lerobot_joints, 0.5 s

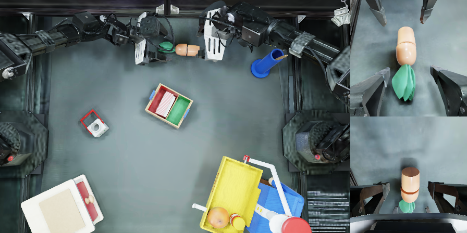R joints -45 20 7 13 51 133, 302 -101 61, 2 26 -97, -100 6 0, 60. L joints 48 33 10 91 -43 -59, 301 -8 36, -7 -85 -52, -100 7 2, 62. Camera -7 3 835, 11 -4 -99, -1 -100 4
{"right_j1.pos": -44.5, "right_j2.pos": 20.5, "right_j3.pos": 6.8, "right_j4.pos": 12.6, "right_j5.pos": 51.4, "right_j6.pos": 132.7, "right_grip.pos": 93, "left_j1.pos": 47.7, "left_j2.pos": 33.4, "left_j3.pos": 9.6, "left_j4.pos": 90.8, "left_j5.pos": -42.5, "left_j6.pos": -59.1, "left_grip.pos": 96}

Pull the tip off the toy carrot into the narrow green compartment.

{"right_j1.pos": -44.5, "right_j2.pos": 20.5, "right_j3.pos": 6.8, "right_j4.pos": 12.6, "right_j5.pos": 51.4, "right_j6.pos": 132.7, "right_grip.pos": 93, "left_j1.pos": 47.7, "left_j2.pos": 33.8, "left_j3.pos": 8.9, "left_j4.pos": 90.4, "left_j5.pos": -42.5, "left_j6.pos": -59.3, "left_grip.pos": 96}
